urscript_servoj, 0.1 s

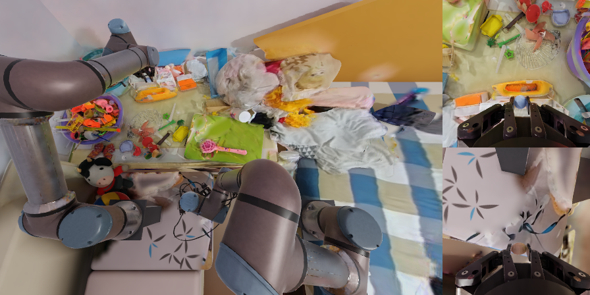R joints 158 -38 113 -165 -90 148, 75 126 461, 0 -1 -100, 98 19 0, 39. L joints 82 -39 70 -120 -90 -16, 774 444 647, 0 1 -100, -14 99 1, 30. Camera 73 2 1429, 32 0 -95, 0 -100 0
servoj([2.7621, -0.6602, 1.9717, -2.8830, -1.5769, 2.5859]) # right
rq_move(141) # right
servoj([1.4293, -0.6870, 1.2264, -2.0958, -1.5655, -0.2758]) # left
rq_move(167) # left

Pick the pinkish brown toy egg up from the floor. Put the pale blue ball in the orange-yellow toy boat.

servoj([2.7473, -0.6327, 1.9547, -2.9034, -1.5687, 2.5794]) # right
rq_move(233) # right
servoj([1.4407, -0.6587, 1.1991, -2.1032, -1.5709, -0.2853]) # left
rq_move(231) # left
